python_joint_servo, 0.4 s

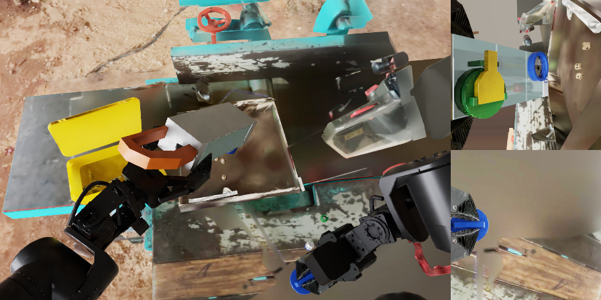R joints 93 -97 -61 -156 -37 48 21, 182 -152 32, -1 42 -91, 100 2 0, 11. L joints -76 41 -108 -94 -110 23 8, 504 -88 176, 35 -93 -10, 94 35 0, 86. Camera 173 34 757, 42 -23 -88, -48 -88 0
right.servo_j([1.623, -1.690, -1.069, -2.719, -0.637, 0.846, 0.361])
right.gripper.move(0.011)
left.servo_j([-1.320, 0.723, -1.889, -1.647, -1.927, 0.399, 0.144])
left.gripper.move(0.086)

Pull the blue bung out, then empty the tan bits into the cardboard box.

right.servo_j([1.625, -1.681, -1.064, -2.725, -0.621, 0.847, 0.359])
right.gripper.move(0.032)
left.servo_j([-1.319, 0.719, -1.882, -1.656, -1.925, 0.404, 0.137])
left.gripper.move(0.045)
